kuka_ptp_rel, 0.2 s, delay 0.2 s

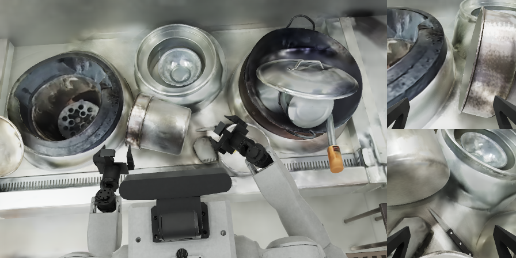R joints 14 -32 12 123 5 -31 27, 485 -142 194, 71 50 -50, 69 -64 35, 89. L joints -32 6 2 -124 5 20 4, 448 231 169, 95 -9 -29, -10 -100 0, 89. Camera 12 -23 1336, 39 -2 -92, -8 -100 -1

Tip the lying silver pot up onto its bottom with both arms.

R: PTP_REL {A1 -4.43, A2 -2.15, A3 3.22, A4 -0.99, A5 1.29, A6 0.01, A7 4.22}
L: PTP_REL {A1 -0.27, A2 0.46, A3 -0.20, A4 0.33, A5 -0.27, A6 -0.82, A7 0.27}
